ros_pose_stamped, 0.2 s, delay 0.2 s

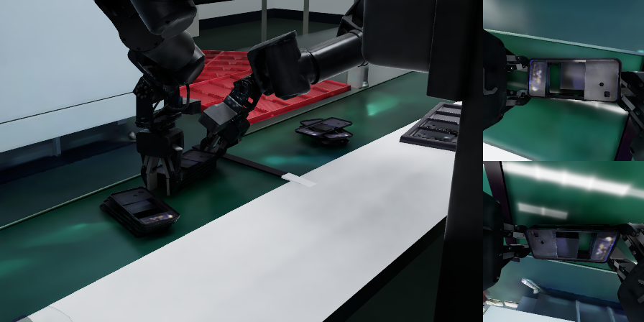R 424 72 17, 51 13 -85, 82 22 53, 13. L 376 255 8, 0 1 -100, -96 -26 0, 42. Camera -535 991 502, 64 -68 -35, -73 -68 0
right_pose: {position: {x: 0.4236, y: 0.0719, z: 0.0166}, orientation: {x: 0.586, y: 0.762, z: 0.216, w: 0.170}}
right_gripper: {position: 0.0135}
left_pose: {position: {x: 0.3759, y: 0.2549, z: 0.0076}, orientation: {x: -0.795, y: 0.607, z: 0.005, w: 0.004}}
left_gripper: {position: 0.0424}

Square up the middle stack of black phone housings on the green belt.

right_pose: {position: {x: 0.4223, y: 0.0762, z: 0.0175}, orientation: {x: 0.585, y: 0.763, z: 0.218, w: 0.167}}
right_gripper: {position: 0.0118}
left_pose: {position: {x: 0.3799, y: 0.2490, z: 0.0096}, orientation: {x: -0.794, y: 0.608, z: -0.001, w: 0.002}}
left_gripper: {position: 0.0421}
